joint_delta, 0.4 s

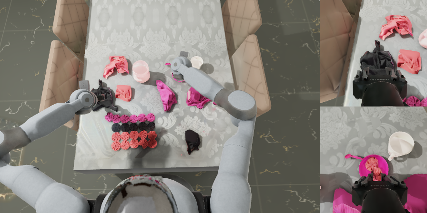R joints 10 72 -73 55 143 -26 54, 686 -158 23, 33 -9 -94, -26 -97 0, 24. L joints -14 -28 78 -99 -128 24 -47, 543 306 70, 43 4 -90, 8 -100 0, 54. Camera 56 -40 1236, 34 1 -94, -2 -100 -1

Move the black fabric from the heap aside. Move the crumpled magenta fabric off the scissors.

R503498501504502500502523 L500500500500500500500501
